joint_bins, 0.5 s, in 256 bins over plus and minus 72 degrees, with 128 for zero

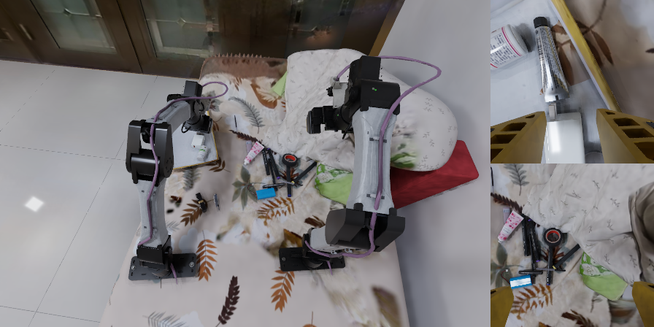R joints -12 78 98 -82 -6 -10, 283 -275 317, 48 -1 -88, -1 -100 0, 94. L joints -12 125 99 -39 1 3, 508 124 71, 41 -10 -91, -25 -97 -1, 40. Camera -179 -8 868, 54 -3 -84, -5 -100 0

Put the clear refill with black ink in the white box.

128 128 128 128 128 128 255 106 118 113 129 139 152 78
